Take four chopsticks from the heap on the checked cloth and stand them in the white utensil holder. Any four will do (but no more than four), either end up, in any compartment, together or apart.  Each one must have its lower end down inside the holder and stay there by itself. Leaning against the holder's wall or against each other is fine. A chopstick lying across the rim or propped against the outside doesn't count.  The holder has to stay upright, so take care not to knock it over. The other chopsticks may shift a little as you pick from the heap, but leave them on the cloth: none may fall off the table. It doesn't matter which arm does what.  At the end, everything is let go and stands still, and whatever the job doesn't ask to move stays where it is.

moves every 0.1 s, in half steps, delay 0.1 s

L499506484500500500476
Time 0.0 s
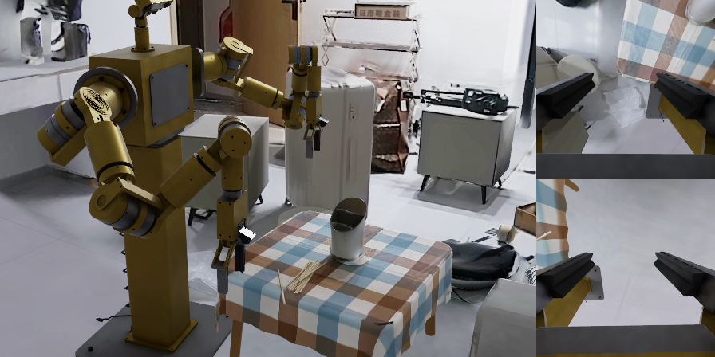C520 R477682565497600501467500406092e431628545 L542676792501600497467497406091e530630838

R505498503 L500510464498500499476
R504498502 L498518436498490499484e512488477
R501500503 L497524413497480501500e516488463
L499528396498464499500
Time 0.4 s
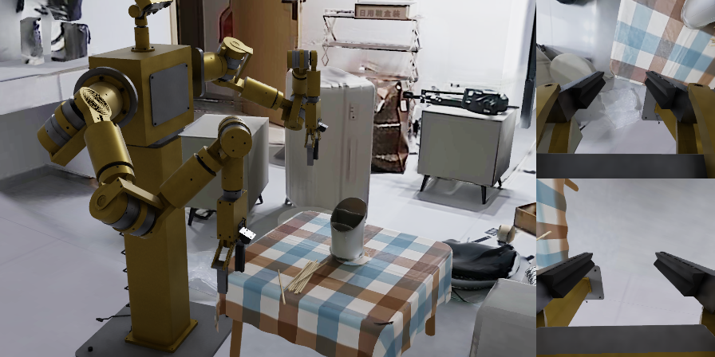C520 R477682565497600501467500406092e431628545 L541680783502600497473497404066e531630833

L495532372496450498500
L488532364497452501500
L486530363497454501500
L489530362496454500500e493502394
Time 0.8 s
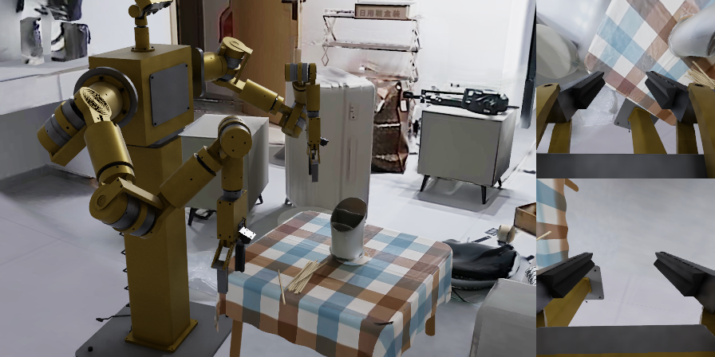C520 R477682565497600501467500406092e431628545 L540687759503600497511497401066e532633814

L489530362496456500500e486498394
L490530365497454501500
L486532363497452501500
L487534366496448500500
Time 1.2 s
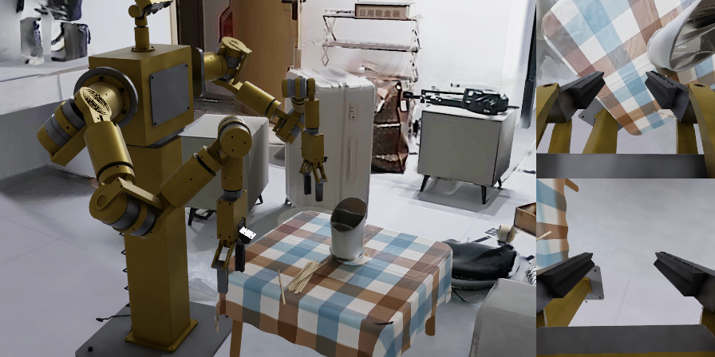C520 R477682565497600501467500406092e431628545 L539695731505600497548495412066e528633791

L486534368497444501500
L487536384497442501500
L489536398496440500500
L491532433497446501500
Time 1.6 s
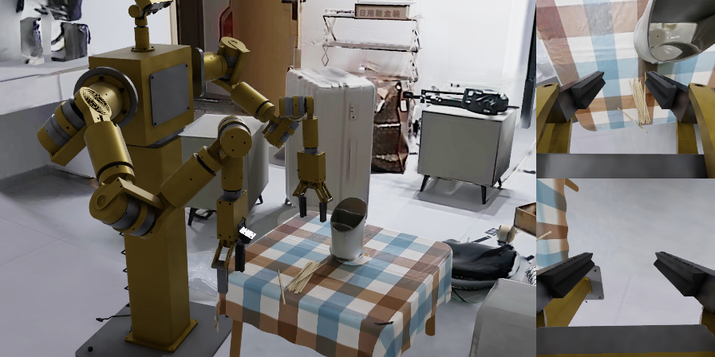C520 R477682565497600501467500406092e431628545 L537704706506600497582494443066e520631771

L495526462500454500500
L499532479498472499500
L498536490497490501500
L501530498
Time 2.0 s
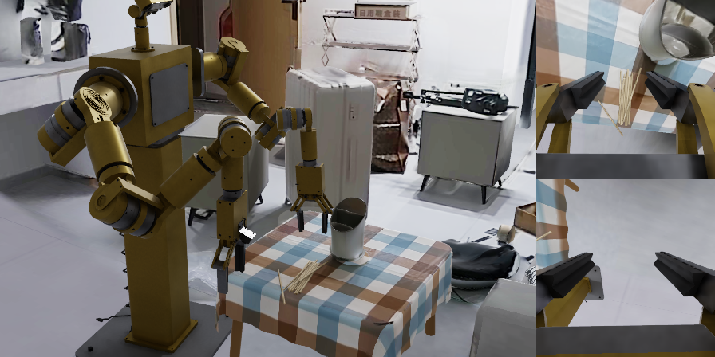C520 R477682565497600501467500406092e431628545 L536710698507600498595493468066e514631763

L503522499
L504510497e487510494
Le489506495
L496500494
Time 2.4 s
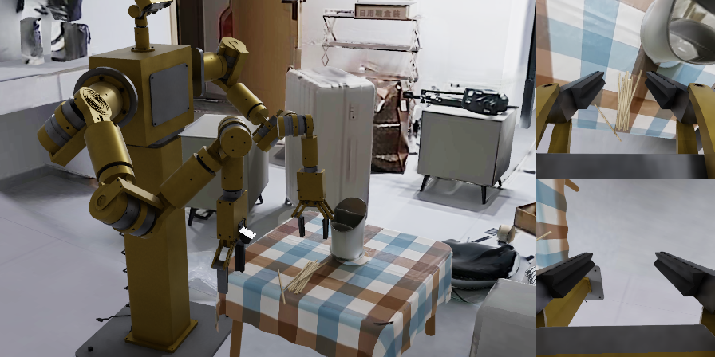C520 R477682565497600501467500406092e431628545 L537714698507600498595492470066e512633763

hold
hold
hold
L496498485500504500478
L489500472500508500478
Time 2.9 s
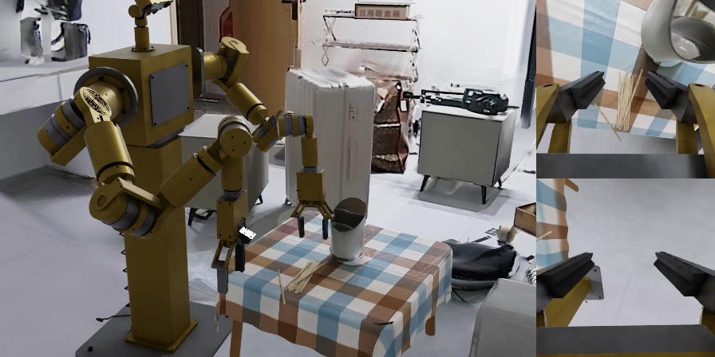C520 R477682565497600501467500406092e431628545 L537715698507600498595493469063e511633762

L483508458500520500485
L477518448501530503500
L487528469501518503500
L496534489
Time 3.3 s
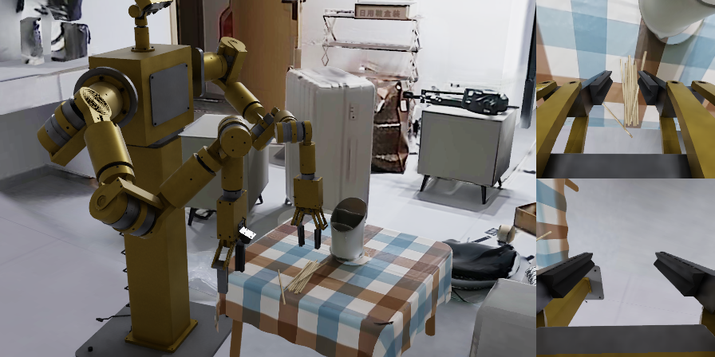C520 R477682565497600501467500406092e431628545 L533718689505600498589495455043e507629756

L500528500
L499520502
L500510500
Le508492502
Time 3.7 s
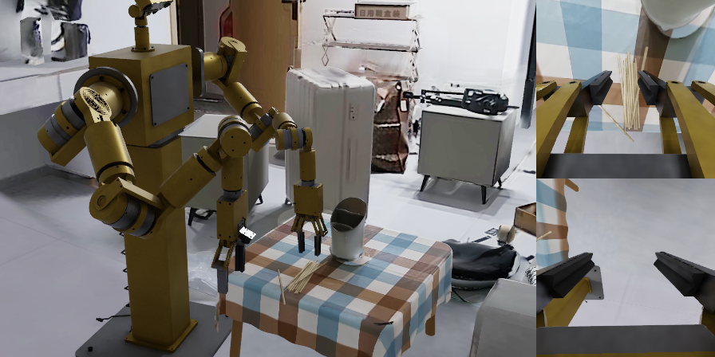C520 R477682565497600501467500406092e431628545 L533723689505600497589495454043e505629754

Le508492502
L507498504
hold
hold
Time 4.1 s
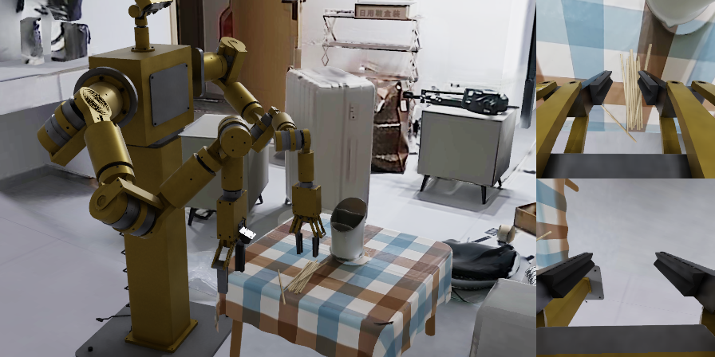C520 R477682565497600501467500406092e431628545 L532723688504600498588495453043e506628754

hold
hold
L504506500500500500473
L511514501500500500473
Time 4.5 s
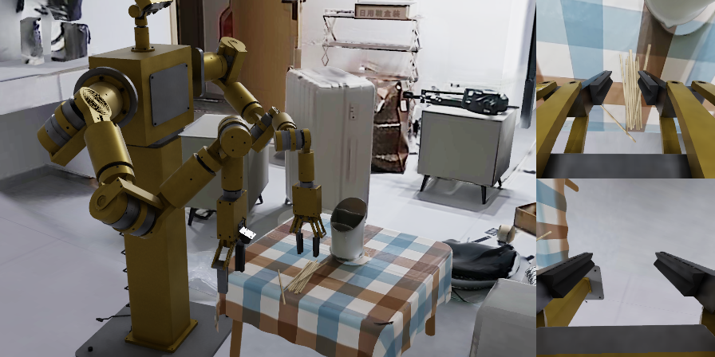C520 R477682565497600501467500406092e431628545 L532724688504600498588495454038e506628754

L508518502501500498483
L502518501
L497518501
L499520502e501494498
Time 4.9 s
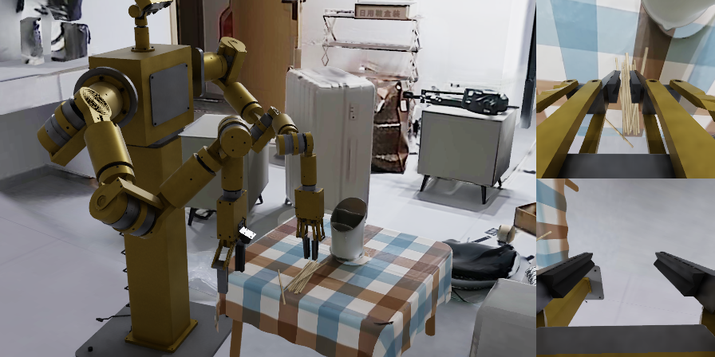C520 R477682565497600501467500406092e431628545 L535727689505600498589494454015e505628754

L500518500e502490496
L507516504
L505508503
hold
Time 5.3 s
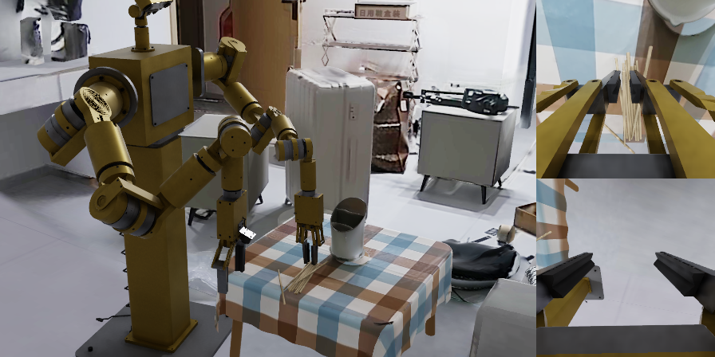C520 R477682565497600501467500406092e431628545 L535731689505600498589494454015e504628753

hold
hold
hold
L500500500500500500485
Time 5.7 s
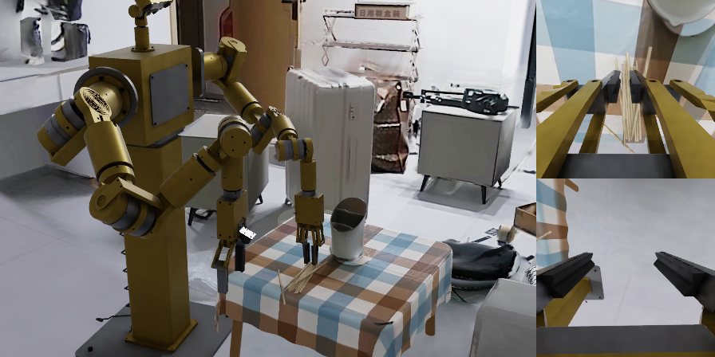C520 R477682565497600501467500406092e431628545 L535731689505600498589494454015e504628753

L500500500500500500485
L500500500500500500494
hold
hold
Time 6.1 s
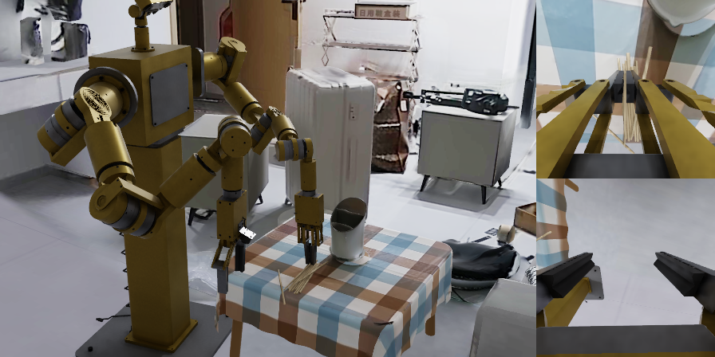C520 R477682565497600501467500406092e431628545 L535731689505600498589494454004e504628753

hold
L500492500
L500484500
L500470500
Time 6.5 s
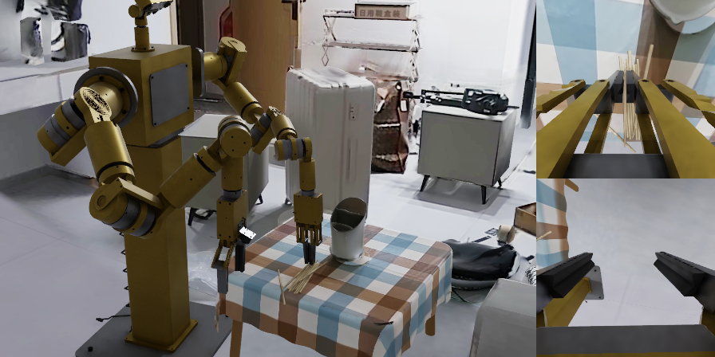C520 R477682565497600501467500406092e431628545 L534730688505600498588495453004e505628753

L500458500
L501454498
L501454498e527476509
L503466499e523478507
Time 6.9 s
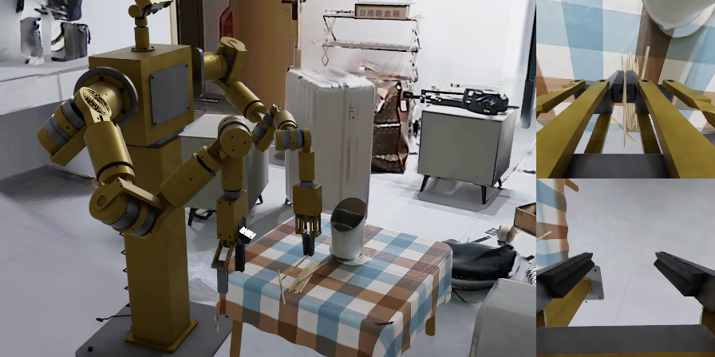C520 R477682565497600501467500406092e431628545 L532722688504600498588495454004e508626755

L513474502
L504488500
L501496498
hold
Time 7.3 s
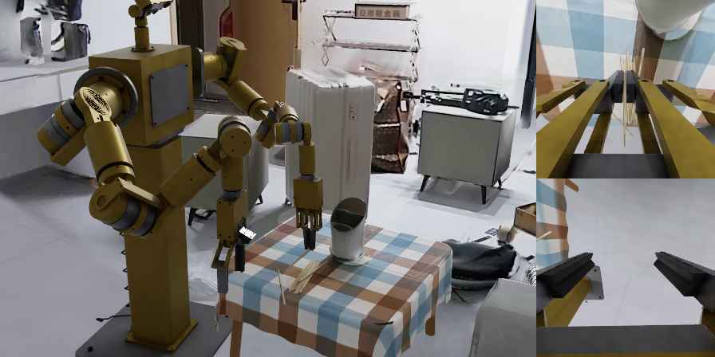C520 R477682565497600501467500406092e431628545 L533717689505600498588494453004e511623756

hold
L502488501504506497497
L504476502508512493497
L513450497515522483497
L518430496521532477497
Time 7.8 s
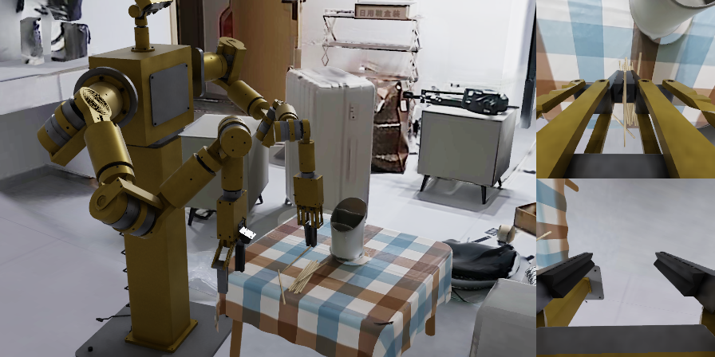C520 R477682565497600501467500406092e431628545 L535714690509600503585493448004e509620753

L537404494525538472497
L554388496530544468497
L566380493529544465497
L590378499530544463497
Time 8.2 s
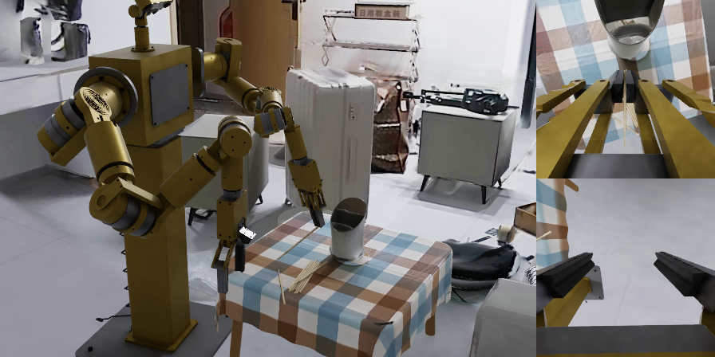C520 R477682565497600501467500406092e431628545 L543695691531594516563492423004e500605742

L599378499531542464497e484410483
L597382499531540464497e489434490
L605380501532542463498
L592398499532544467498
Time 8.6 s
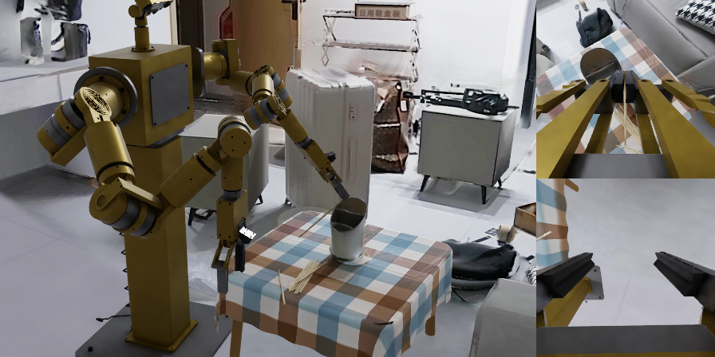C520 R477682565497600501467500406092e431628545 L562671690560578519531500405002e498589739

L584410502531544466500
L580418505531546466500
L500500500500500500500
L500500500500500500500
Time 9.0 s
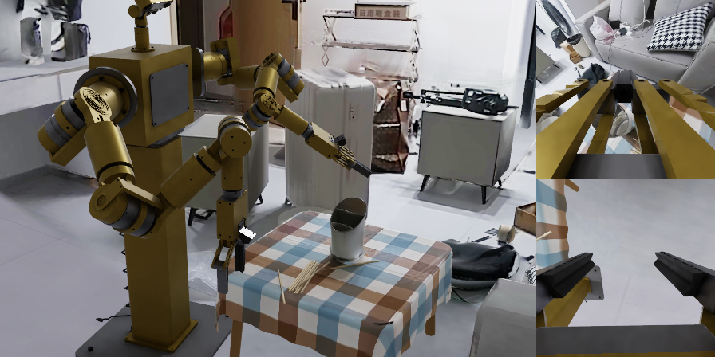C520 R477682565497600501467500406092e431628545 L577654691579560514506515401000e505581743

L513482491509516491500
L505494503504506497500
hold
hold
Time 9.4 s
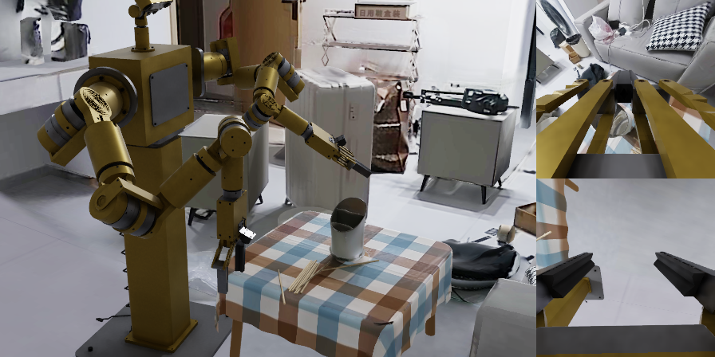C520 R477682565497600501467500406092e431628545 L577654689580558511501517401000e505580743

hold
hold
L493516501500500500540
L487534503500500500540
L476552503491488509535
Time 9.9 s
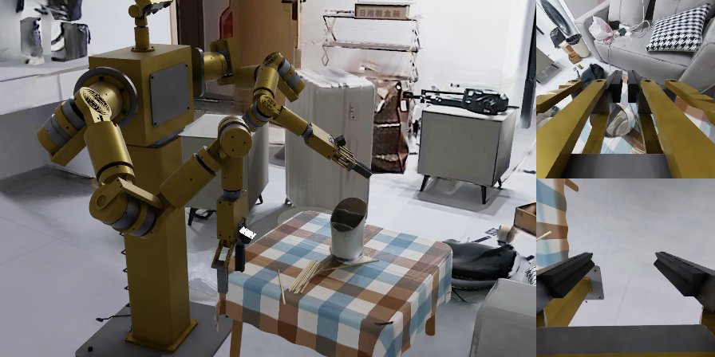C520 R477682565497600501467500406092e431628545 L577655689581558511502516401018e505581743

L468564506482476518516
L454578506475466528505
L445590508468458533500e496546498
L443596507465456534500e512544508
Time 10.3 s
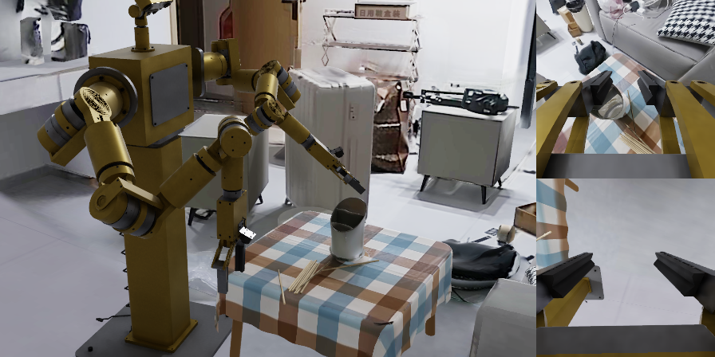C520 R477682565497600501467500406092e431628545 L570669692568571517522502402042e504588742

L439604510466458537500
L444602510466456537500
L453602512467456535500
L460606509467456535500
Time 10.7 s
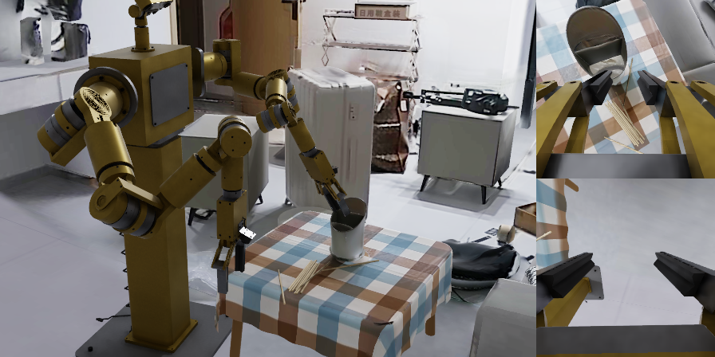C520 R477682565497600501467500406092e431628545 L557691692542590512554487417042e510595746

L468608511467456535500
L483600512471462530500
L492590512477468529500
L498572508485478517500
